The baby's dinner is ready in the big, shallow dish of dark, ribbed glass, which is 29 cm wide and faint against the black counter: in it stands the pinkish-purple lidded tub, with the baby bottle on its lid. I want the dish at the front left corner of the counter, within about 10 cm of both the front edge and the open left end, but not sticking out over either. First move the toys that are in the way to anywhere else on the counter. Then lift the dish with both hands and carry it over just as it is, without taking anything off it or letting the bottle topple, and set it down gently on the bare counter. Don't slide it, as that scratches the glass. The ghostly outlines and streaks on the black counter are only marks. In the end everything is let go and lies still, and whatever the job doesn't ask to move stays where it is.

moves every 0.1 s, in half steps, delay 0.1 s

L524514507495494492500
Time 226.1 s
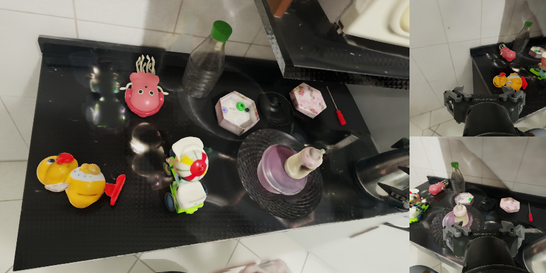C557 R654614303460558571587499549102e669578161 L422616269518560578598498480102e450580131

L546530513491490488500
L582546523486486480500e489448496
L598556528483482474500e471404502
L613572525477482472500
L615572526478480471500
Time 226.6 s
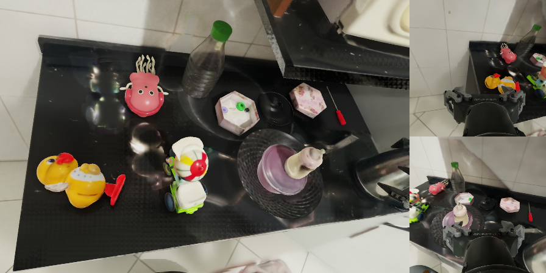C557 R654614303460558571587499549102e669578161 L435623274517564575598482493102e447572131

L621570527478480471500e439480548
L618568528478480471500e424480566
L613564525480482472500
L603562522480482474500
L580546517486486480500
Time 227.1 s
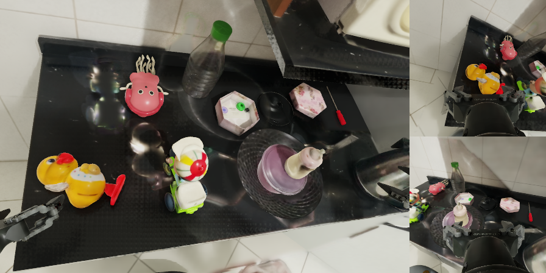C557 R654614303460558571587499549102e669578161 L464643283521573565587456522102e430567146

L563536512490492485500
L532520505493496491500
L510506499
hold
hold
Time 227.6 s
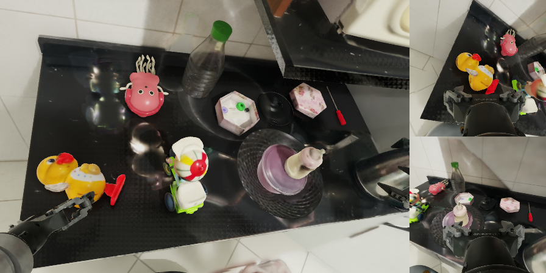C557 R654614303460558571587499549102e669578161 L475648285524575562581450530102e421567158

hold
L501518522
L506538541
L512556547
L514562548
L513552538
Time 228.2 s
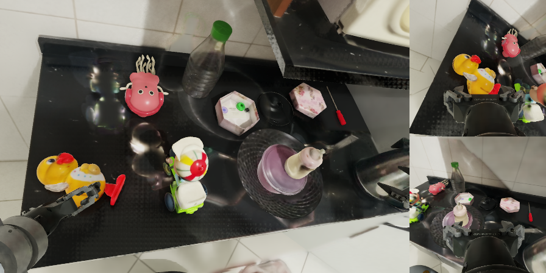C557 R654614303460558571587499549102e669578161 L477656293524575562581450529102e414566173

L507542527
L505530519
L504526514
L502514504500500500460
L501506498500500500460
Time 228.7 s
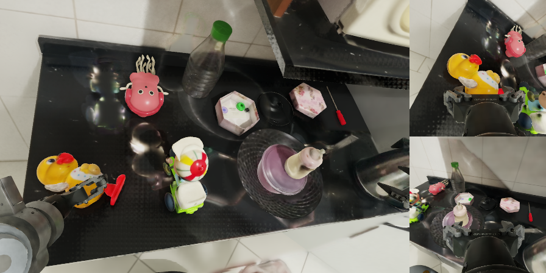C557 R654614303460558571587499549102e669578161 L479664300524575562581450530097e409563190

L501504498500500500467
L501504498500500500474
L502502497500500500473
L502502497497500501473
L501482498
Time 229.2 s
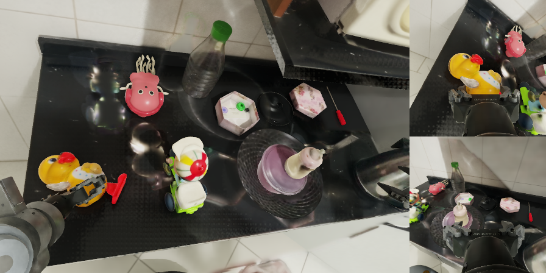C557 R654614303460558571587499549102e669578161 L479664300523575562581450530087e409563190

L501460498
L502440504
L505432508
L505456508
L505480508
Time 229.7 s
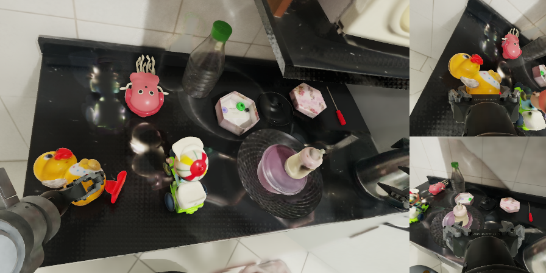C557 R654614303460558571587499549102e669578161 L478655299523576561581451531087e411565184

L503494502
L501494503
L501494503
L501494503
L501496503
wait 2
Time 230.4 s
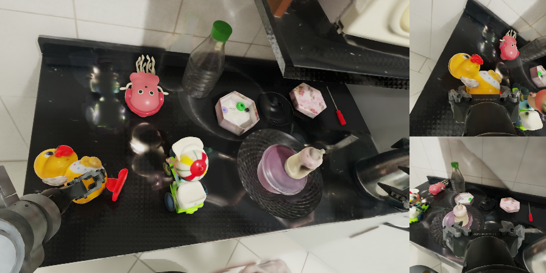C557 R654614303460558571587499549102e669578161 L479653299523576561581450530087e410565185

hold
L496498530
L490496559501498498490
L477494598502496501490
L471496615501494503490
L467492634502494504490
L464494635502494501490
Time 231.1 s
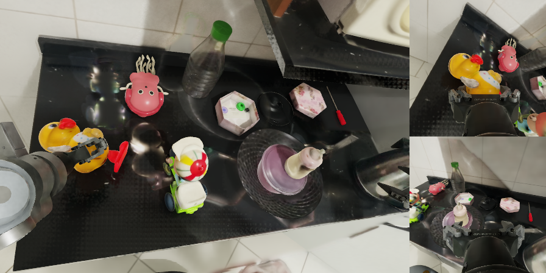C557 R654614303460558571587499549102e669578161 L477652319523575562580450532087e409560204

L462498638502492501490
L462506635501492503490
L468530604501494503490
L473550573
L481560533
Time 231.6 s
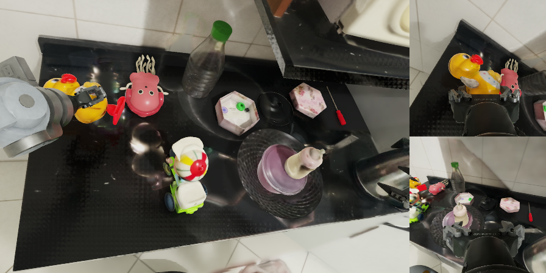C557 R654614303460558571587499549102e669578161 L471654349520575563579450535087e413556231

L486550515
L492538505
L496530500
L496514502500500500515
L496508500500500500515
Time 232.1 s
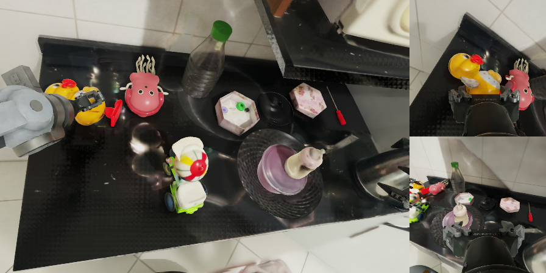C557 R654614303460558571587499549102e669578161 L470663352519575563579450536087e415558237

L497504501500500500513
L498504499499500502505
L497506498
L499504497
L498504499
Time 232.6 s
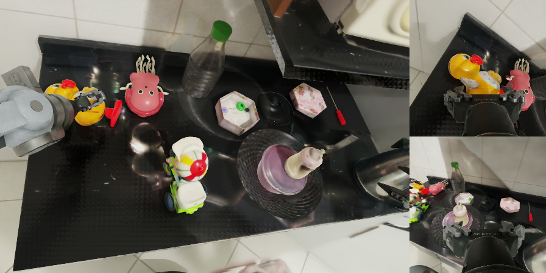C557 R654614303460558571587499549102e669578161 L469664353519575563579450536101e415558236

L498504499
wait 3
L495480481
L489460463
L494432443
L503418428
L538416420498506499500
L572420422497510501500
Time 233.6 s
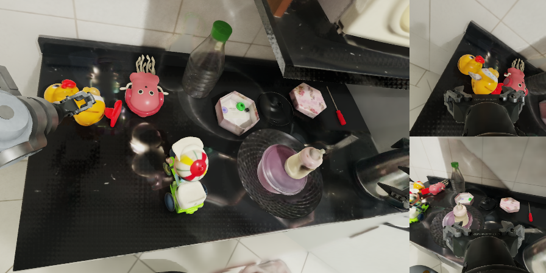C557 R654614303460558571587499549102e669578161 L466651340517576562579452537101e411556222

L603434428498514503500
L614448433497514505500
L621454432495516504500
L618454435495516504500
L615456436495514504500
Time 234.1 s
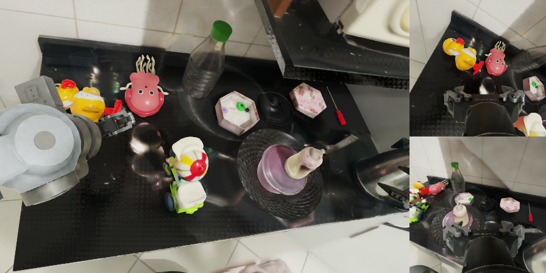C557 R654614303460558571587499549102e669578161 L489638322519580557585457531101e410554219

L615456436495514504500
L615456436496514507500
L612456436496514507500
L607460438497514505500e540480586
L596462443497514505500e543492584
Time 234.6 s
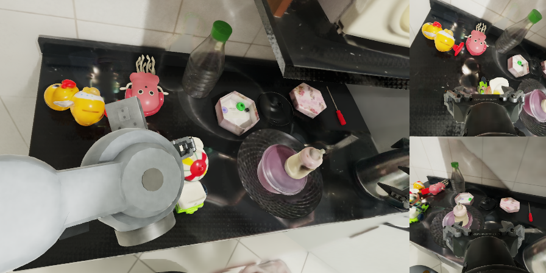C557 R654614303460558571587499549102e669578161 L517628307520584551590463525101e417546237

L580472452496512502500
L559476467499508502500
L529488482e516524533
L514496492e503518511
L503498499
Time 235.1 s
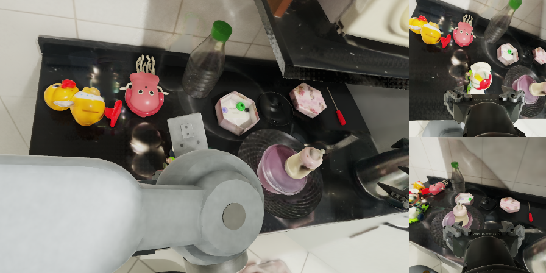C557 R654614303460558571587499549102e669578161 L531623298521585548592466520101e425546252

hold
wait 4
L504522514
L509544528500498500500
L509564536
L512568539e517558534
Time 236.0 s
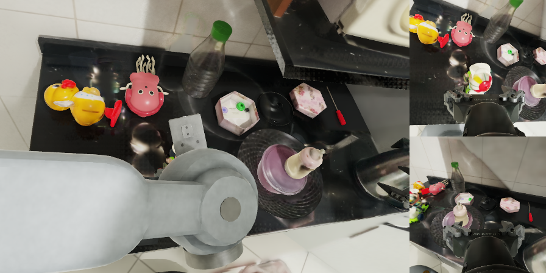C557 R654614303460558571587499549102e669578161 L532626301522585548592466519101e426548254

L509560531e512558526
L510546522
L508528518
L502526515
L502514508500498500460
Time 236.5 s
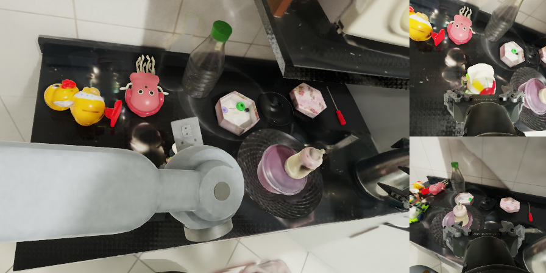C557 R654614303460558571587499549102e669578161 L535639308521585548592466520101e430558260

L500506504500500500460
L499502502500500500463
L497502501500500500479
L499502502500500500479
L499502502500500500479
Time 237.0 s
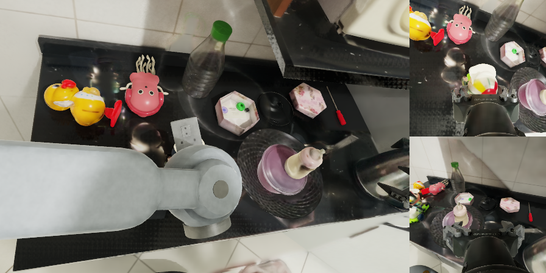C557 R654614303460558571587499549102e669578161 L536640309521585548592466520076e430558261

L500482500
L500460500
L502440504
L502434504
L501458503
L502482504e498506499
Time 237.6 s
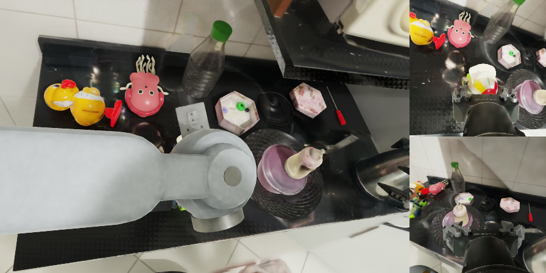C557 R654614303460558571587499549102e669578161 L535630309521585547592466520076e430554260

Le501510503
L503496499
L502496501
L502496501
hold
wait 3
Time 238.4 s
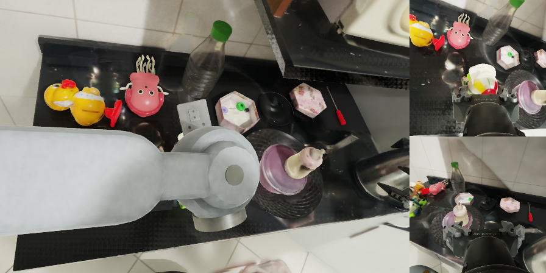C557 R654614303460558571587499549102e669578161 L535629309521585548592466520076e429555259

L483486518500490500490
L467472536500482500490
L444456562500472500490
L432450576500466500490
L422446589503460499490e494500494
L418448591500458500490e500504500
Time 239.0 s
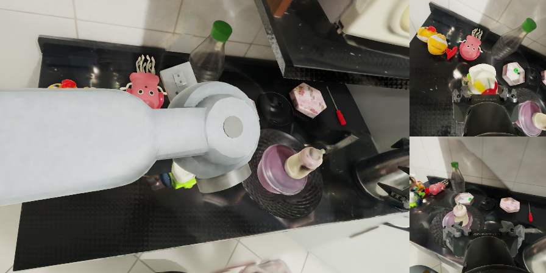C557 R654614303460558571587499549102e669578161 L524620321511585551586466538076e428552257

L415456592498458499490
L415458596501456498490
L412468597501454498490
L411474596500456500490
L406490595500454500490
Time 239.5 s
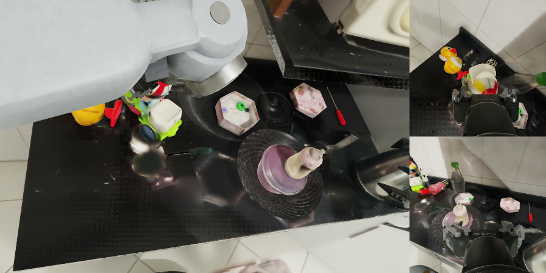C557 R654614303460558571587499549102e669578161 L503610343492585551566466567076e430551260

L405502597500454500490
L405524593499454502490e531518534
L406538591500454500490e535526539
L413554583498458499490
L411556587500458500490
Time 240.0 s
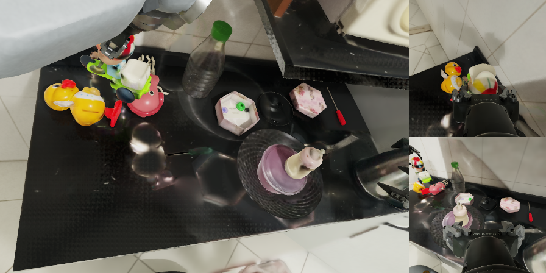C557 R654614303460558571587499549102e669578161 L481614366473585545535465587076e438553268

L416570578498460499490
L420576571498462499490
L442574547499474502490
L461570526499484502490
L481558512500492500490
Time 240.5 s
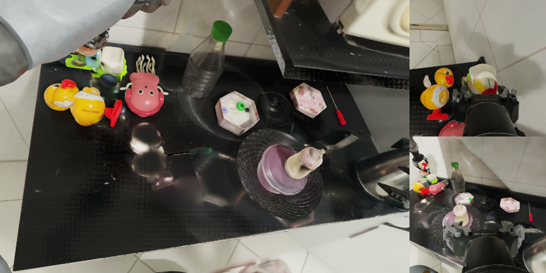C557 R654614303460558571587499549102e669578161 L465631383462585536510466593076e448561276

L490546506e509534505
L495532501e505528503
L500524500
L501510503500500500526
L501504503500500500526
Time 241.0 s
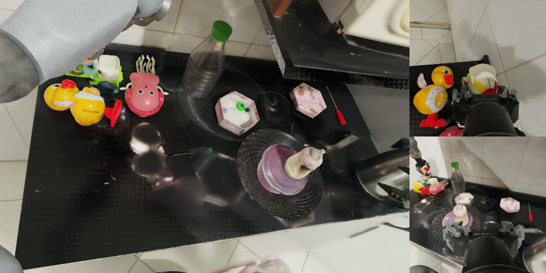C557 R654614303460558571587499549102e669578161 L463640384461585535508466594078e450567277

L499502502500500500522
L498504499499500502507
hold
L501504498
hold
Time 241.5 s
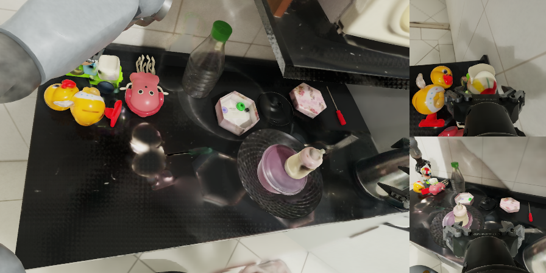C557 R654614303460558571587499549102e669578161 L464640384461585535508465593101e450567278

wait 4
R501506498497502505500 L511476490
R502512497497506510500 L521450480
R506520494494508515492e501468494 L547418468504504498500
R507522492493510517492e504454493 L563408453504508498500
R511534490489512519488 L585436434509522496494
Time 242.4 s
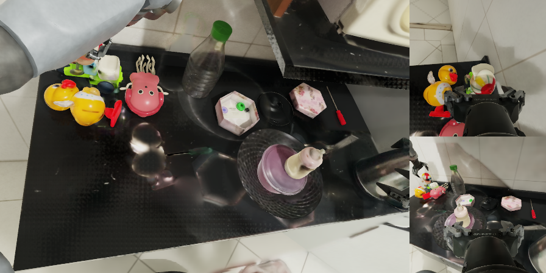C557 R654616303458557571589508545098e669576161 L469629378461585534508466594101e447562275

R506534490488512523492 L601466423513534494494
R509536489487514525489e504470500 L611504410514544492488
R511534490490514524492e506462501 L618514412518550490491
R510542487488514523488 L615528403516550489487
R509540489487514525492 L615524403516548489491
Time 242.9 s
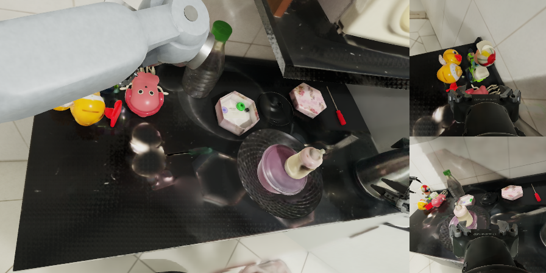C557 R655624300454554571589531534082e670569160 L492626359481582555533453582088e433563264

R509536489487514525488e508486507 L615522403518548490487
R511534490489514526492e509480508 L613524404518548490491
R510540487487514525488 L612526401516548489487e470514457
R509540489487514525492 L609526402515548490491e475502464
R507540492487514525489 L605526402515546490487
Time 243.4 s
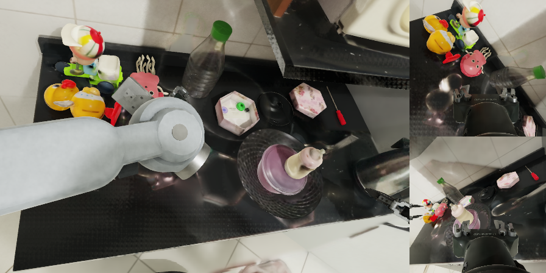C557 R657633298451549572582554519065e671567162 L519632337514571568556437554070e424570252

R506540494489514526492e514490515 L605526402515546490491
R503544499490512524488e519488523 L604530399515546490488e493500489
R501554498487512522492 L605528402516546489491e501492503
R494558510488512523490 L602530407515544490488
R487560518489512522494 L605534409514544492491
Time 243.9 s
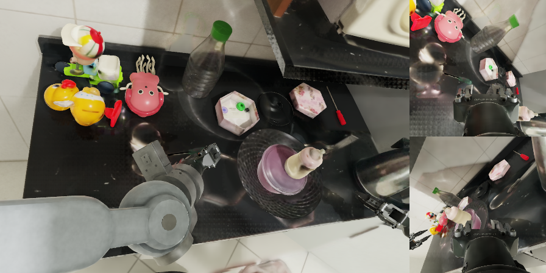C557 R657643298449545573569572504049e674567166 L546638315548557566565426517053e423572250

R483552525493506512495e530506543 L597554446509534493492
R481542528e531498546 L587572487506522494495e567514584
R481536524 L558566523504508498500e567506579
R484528519 L535556530
R493514512 L515526525
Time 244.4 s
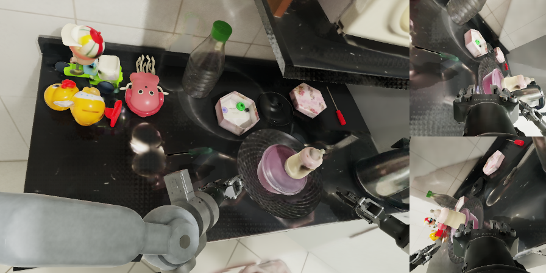C557 R653653303448544573563577499044e680570174 L567650306565550557562422498043e433577262

R500504504 L502510508e510498511
R504502500 Le503490507
hold
hold
hold
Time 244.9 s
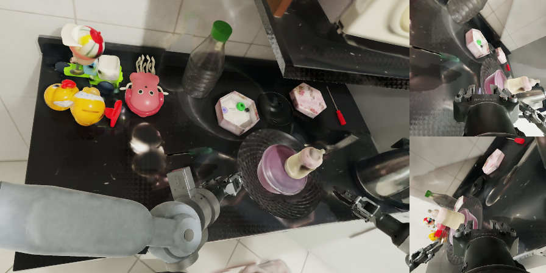C557 R652655304448544573563577498044e681571177 L569654309564550558563422498043e438577266

hold
R490510520 L517510515
R481520540 L533522531
R469526549 L540532542e558498548
R467530548 L538536546e564492549
R470526538 L529530541
R477520531 L520526533
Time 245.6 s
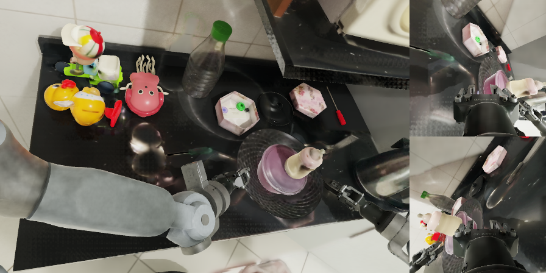C557 R646660314448544574563578499044e685574186 L578659316565550557562422498043e448578274

R485514521 L516518521e533492522
R488512516 L513512517e532484521
R495508509500502500460 L505506512503500502460
R498504503500502500460 L499504506501500503460
R500500500499500502469 L499502502499500502468
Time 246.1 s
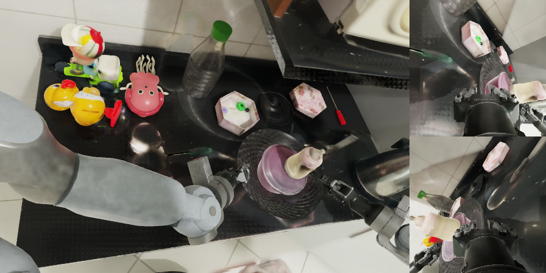C557 R643663319448544574563577498021e687576192 L581663320564550558563422498022e454577278

R498500499499500502489 L499500502500500500488
R500500500500500500492 L502498501501500498491
R500500500500500500492 L502498501500500500491
R500500500500500500492 L500498500502500501491
hold
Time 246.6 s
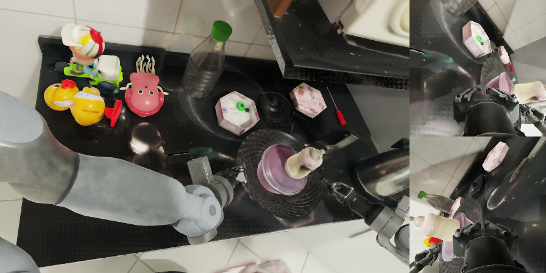C557 R643663319448544574563578498009e687576192 L581663320564551558563422498010e454577278

hold
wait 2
R500494504 L501492505
R501486510 L501486510
R501470510 L503470511
R503458511 L503456511
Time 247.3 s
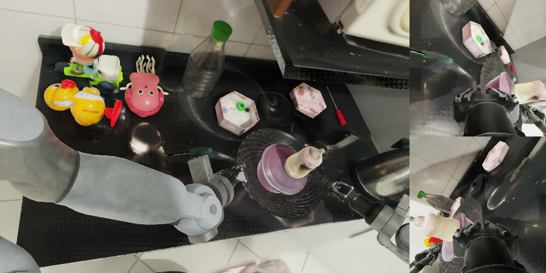C557 R643662319448544573563578498009e687576191 L581662321564551558564423498010e454575279

R502448508 L503446507
R502444504 L502442504
R502448504 L502446504
R502456504 L502454504
R501474503 L503472502
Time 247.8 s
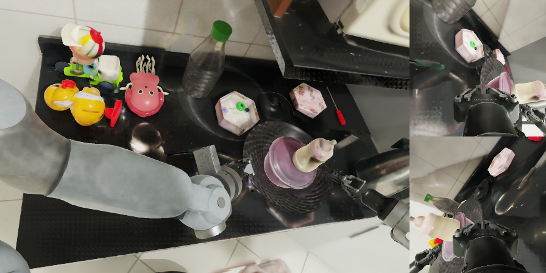C557 R643652320448544573563578498009e685574186 L581652322564551558564423498010e452569278

R502488504 L503486502
R501496503 L503494502
R501496503 L503492502
R501496503 L503492502
R501496503 L503494502
R501496503 L502494501
R501496503 L502494501
L502496501
hold
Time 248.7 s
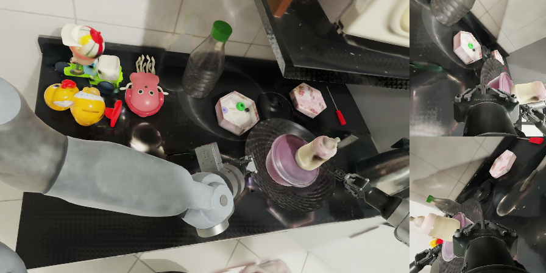C557 R643649320448544574563578498009e684574185 L581649322563551558564423498010e451568278

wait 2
R484500500500498500492 L485500494
R468502499500496500492 L467502490498496499491
R443504499500492500492 L444506481498492499491
R427504501500490500492 L430506477500492500491
R409504500500488500492 L412506471499490502491
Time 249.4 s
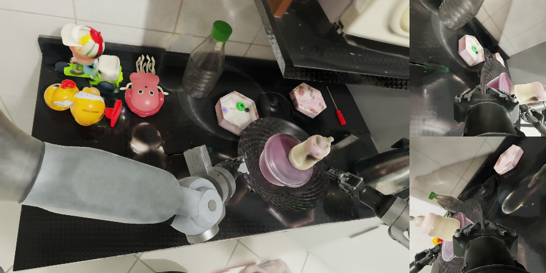C557 R635649320446543572563578501009e685574188 L573649320562550560563422500010e445567274

R401504499500486500492 L403506468499488502490
R396504499498486499492 L399506466499486502490e429496432
R395504501498486499492 L399508466499486502490e430496426
R393504500500484500492 L399508466497486501490
R393504500500484500492 L399508466497486501490
